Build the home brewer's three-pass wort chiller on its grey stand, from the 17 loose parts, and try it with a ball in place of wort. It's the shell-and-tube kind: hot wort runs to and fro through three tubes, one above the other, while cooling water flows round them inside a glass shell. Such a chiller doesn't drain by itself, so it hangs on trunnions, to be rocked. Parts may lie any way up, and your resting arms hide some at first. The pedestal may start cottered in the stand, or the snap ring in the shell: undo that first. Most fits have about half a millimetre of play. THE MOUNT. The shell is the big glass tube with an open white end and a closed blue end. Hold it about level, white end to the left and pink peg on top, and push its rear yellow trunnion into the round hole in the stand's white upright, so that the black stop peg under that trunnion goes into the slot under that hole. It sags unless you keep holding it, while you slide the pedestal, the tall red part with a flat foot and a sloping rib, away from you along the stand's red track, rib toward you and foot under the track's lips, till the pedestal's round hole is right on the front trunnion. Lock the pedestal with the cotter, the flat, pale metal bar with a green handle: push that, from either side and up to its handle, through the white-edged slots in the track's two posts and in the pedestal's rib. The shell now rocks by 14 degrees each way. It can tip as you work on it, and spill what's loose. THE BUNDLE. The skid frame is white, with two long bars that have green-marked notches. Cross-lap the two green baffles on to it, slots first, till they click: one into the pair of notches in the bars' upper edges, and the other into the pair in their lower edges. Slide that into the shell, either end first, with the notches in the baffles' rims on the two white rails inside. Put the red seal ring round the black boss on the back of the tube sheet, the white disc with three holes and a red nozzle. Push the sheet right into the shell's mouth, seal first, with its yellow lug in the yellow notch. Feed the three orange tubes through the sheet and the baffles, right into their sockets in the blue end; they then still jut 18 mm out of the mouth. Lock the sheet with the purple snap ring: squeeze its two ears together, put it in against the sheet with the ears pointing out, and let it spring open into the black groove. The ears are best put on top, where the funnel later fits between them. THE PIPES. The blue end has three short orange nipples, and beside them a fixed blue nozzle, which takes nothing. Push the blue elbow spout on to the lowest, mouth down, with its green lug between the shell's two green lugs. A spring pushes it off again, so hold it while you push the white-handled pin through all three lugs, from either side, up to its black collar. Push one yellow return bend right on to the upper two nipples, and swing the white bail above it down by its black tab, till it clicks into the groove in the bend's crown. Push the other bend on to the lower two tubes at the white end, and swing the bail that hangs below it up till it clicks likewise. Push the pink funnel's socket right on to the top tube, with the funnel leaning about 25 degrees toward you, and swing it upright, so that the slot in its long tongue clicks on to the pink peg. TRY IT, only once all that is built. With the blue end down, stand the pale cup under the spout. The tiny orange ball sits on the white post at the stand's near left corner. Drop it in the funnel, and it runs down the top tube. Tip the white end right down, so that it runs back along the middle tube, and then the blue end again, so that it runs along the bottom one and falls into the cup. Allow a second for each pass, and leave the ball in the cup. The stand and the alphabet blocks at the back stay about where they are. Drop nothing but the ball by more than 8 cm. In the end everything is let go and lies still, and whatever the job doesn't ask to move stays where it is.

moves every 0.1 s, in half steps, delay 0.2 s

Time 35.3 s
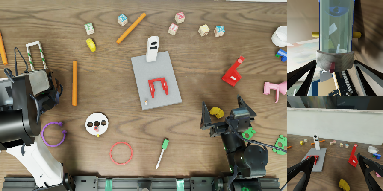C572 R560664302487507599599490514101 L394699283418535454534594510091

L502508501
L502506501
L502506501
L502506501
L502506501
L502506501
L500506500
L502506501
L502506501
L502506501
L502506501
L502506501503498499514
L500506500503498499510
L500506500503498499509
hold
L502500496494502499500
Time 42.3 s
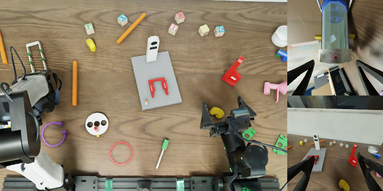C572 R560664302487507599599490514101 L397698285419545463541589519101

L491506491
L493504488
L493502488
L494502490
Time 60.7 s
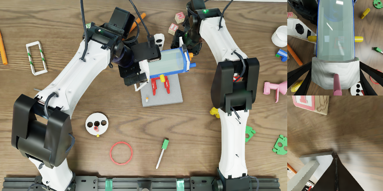C572 R538709368473596504594527479000 L504682329546589506521496402094

R461504488497496507500
R461504488497494507500
R461504488497494507500
R461504488497494507500
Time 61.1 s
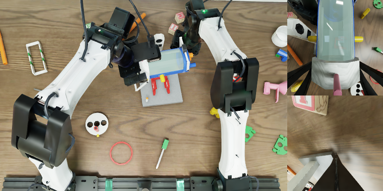C572 R538709368474596504594526478000 L504682329546589506521496402094

R461504488496494509500
R461504488496494509500
R463502489496494509500
R465504490496494509500
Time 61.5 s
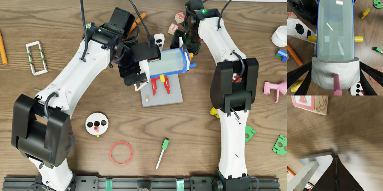C572 R537709368475597504594525478000 L504682329546589506521496402094

R469502490498496510500
R473504492496496509500
R474504490496496509500
R476504491496496509500
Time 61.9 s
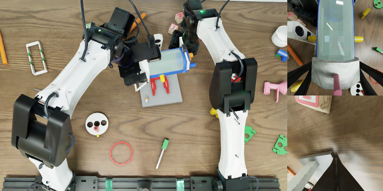C572 R536709368475597504594526479000 L504682329546589506521496402094

R479504492497498507500
R484504492497498507500
R491506496
R499506497
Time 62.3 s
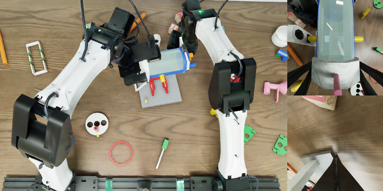C572 R533709367472596503594529480000 L504682329546589506521496402094

R505508498
R507508499
R507510499
R507508499
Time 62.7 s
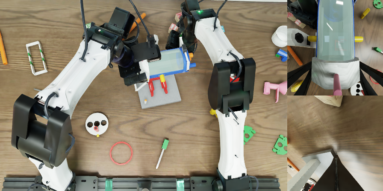C572 R532709367469595503593531480000 L504682329546589506521496402094

R507508499
R507508499
R506508501
R507508499
R524500505499502502540
R540492510499502506540
R549464514501502507524
R578436528508504497500
R613398527521494497500
R642378519533482500500
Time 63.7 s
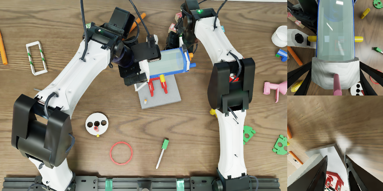C572 R530705363461592495591537481040 L504682329546589506521496402094

R662364499549464508500
R666344490567452512500
R659344467581442512500
R650360450586438510500
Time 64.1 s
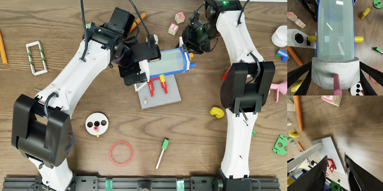C572 R546689362451587502587549497040 L504682329546589506521496402094

R649386438593438500500
R653402435604438492500
R658440433599446478500
R661468437595452468500
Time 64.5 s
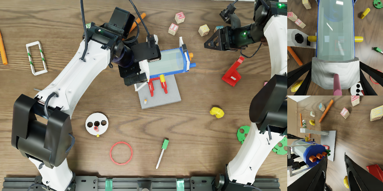C572 R564670351437575519575552540040 L504682329546589506521496402094

R652502433579460455500
R647522428567464448500
R622540434554470451500
R601554442546474455500
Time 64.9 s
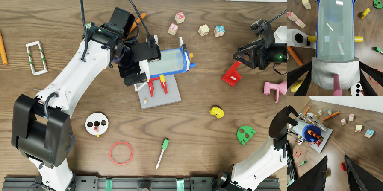C572 R584669341437568537567524570040 L504682329546589506521496402094

R555544468530482465500
R520524492517488473500
R514504498508494477500
R522498491503500479500
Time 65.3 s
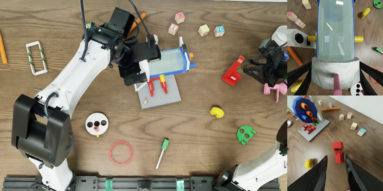C572 R590678336439567543559503581040 L504682329546589506521496402094

R538498485502506481500
R543498485502508481500
R543496485502508481500
R543496485502508481500
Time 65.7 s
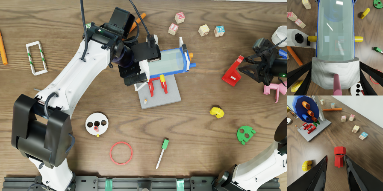C572 R588678337438567541557501582040 L504682329546589506521496402094

R538496485500506482500
R532502489498506486500
R520508492495502491500
R509508495496502494500
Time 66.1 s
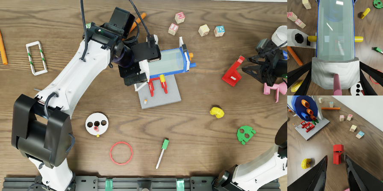C572 R591676336443569544558496581040 L504682329546589506521496402094

R504506497
hold
hold
hold
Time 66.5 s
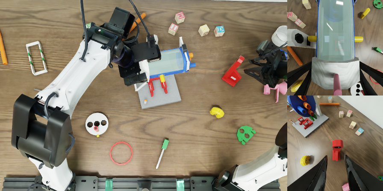C572 R592678335445572543559496581040 L504682329546589506521496402094

R499496502
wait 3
L496496509501498498490
L493492519
L493492523
L498494523
L500498513
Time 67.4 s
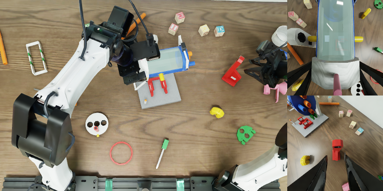C572 R592678335445572543559496581040 L503682331546589507523496403094

L502500505
hold
L503498499
L503496499
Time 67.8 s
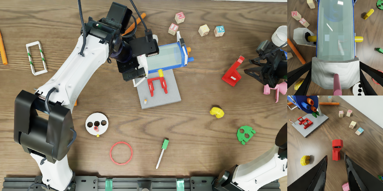C572 R592678335445572543559496581040 L503682333545589508523496403094

L503496499
L503496499
L504498500
hold
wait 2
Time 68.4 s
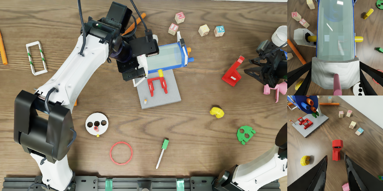C572 R592677335445571544559496581040 L503681333546589507522497403094

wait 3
L511494485502500496490
L523486471501500494490
L510494485
L493502497496500500490
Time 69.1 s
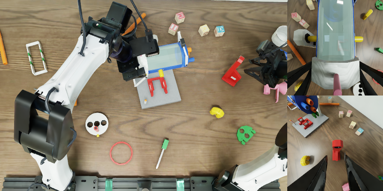C572 R592677335445571544559496581040 L504681333547588508522497403094

L490498502
L493498501
L496498503
hold
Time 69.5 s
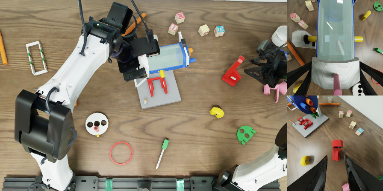C572 R592677335445571544559496581040 L504681333547588506522495402094

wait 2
L496500503
L495500506
L494502508
L496502509
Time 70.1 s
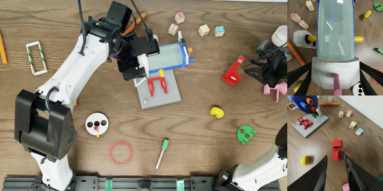C572 R592677335445571544559496581040 L503681333547588507522496402094

L497502507
L498500510
L499500506
L498502504
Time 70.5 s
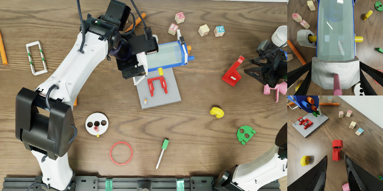C572 R592677335445571544559496581040 L503681334547588506522495402094

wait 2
L498500504
L497500507
L496500514
L496502518
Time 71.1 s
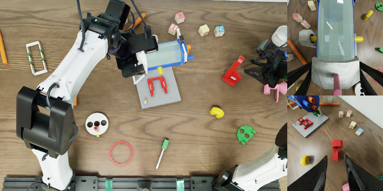C572 R592677335445571544559496581040 L503681335547588506522495402094

L496502518
L495502515
L497500507
L498500504
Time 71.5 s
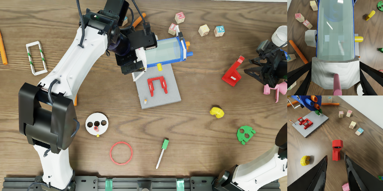C572 R592677335445571544559496581040 L502681338547588506522495402094

L498500504
hold
L498502504
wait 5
R518524484498498508485
R536548471498496514485
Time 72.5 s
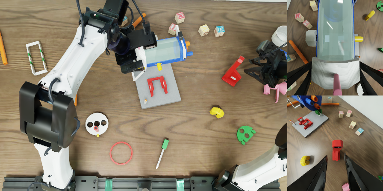C572 R592677335445571544559496581036 L502681338548588506521495402094

R560572453505496527492
R570594445514494535500
R562582458528496529500
R547562476542496520500
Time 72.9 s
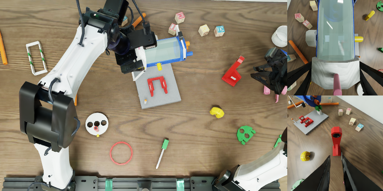C572 R602685329439565545561503579026 L502681338548588506521495402094

R496542503532494513500
R455542521515492514500
R448536515500494513500
R458530504492496516500
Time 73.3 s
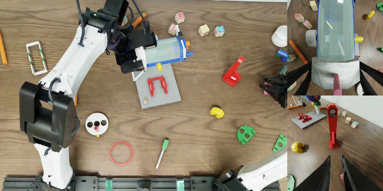C572 R608691327436553556560490579026 L502681338548588506521495402094

R478526494490500515500
R485526490491502514500
R486528491490502511500
R485528490490502511500
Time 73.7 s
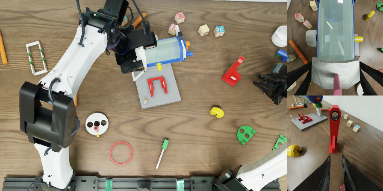C572 R605691329434551555559490580026 L502681338548588506521495402094

R488524492491500509500
R491516496495500506500
R496508498
hold
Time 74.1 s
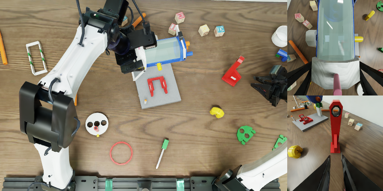C572 R604694328432550554560496580026 L502681338548588506521495402094

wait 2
R486510511
R474518521497498501500
R464522525494498504500
R464522525494500504500
